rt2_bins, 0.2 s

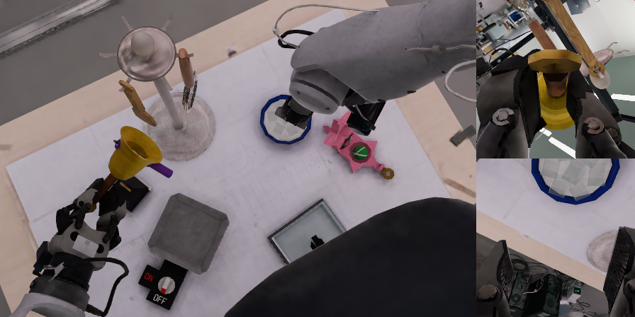R 429 -207 160, 15 -4 -99, -58 80 -12, 69. L 400 149 321, 70 -63 -32, 68 49 54, 14. Camera 195 35 1134, 19 -10 -98, -45 -89 0

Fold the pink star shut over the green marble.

0 128 113 111 133 140 113 108 125 126 132 145 128 115 255
